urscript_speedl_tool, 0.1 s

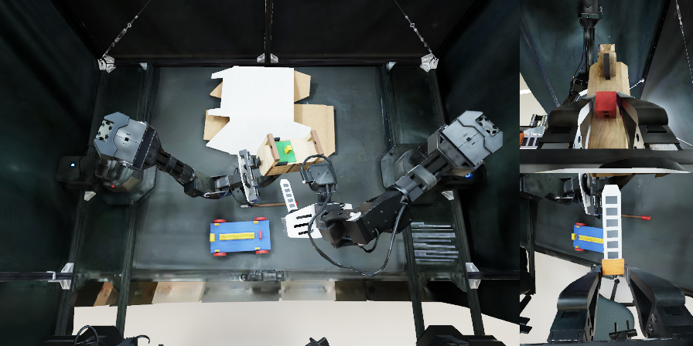R 82 731 122, -35 90 24, 93 31 20, 26. L 52 843 284, 94 -28 21, -21 0 98, 22. Camera 1022, 0 95 30, 100 0 0

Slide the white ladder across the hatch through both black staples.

speedl(in_tool([0.011, -0.003, 0.005, 0.00, 0.00, 0.00]), a=5) # right
rq_move(255) # right
speedl(in_tool([0.000, 0.000, 0.000, 0.00, 0.00, 0.00]), a=5) # left
rq_move(255) # left
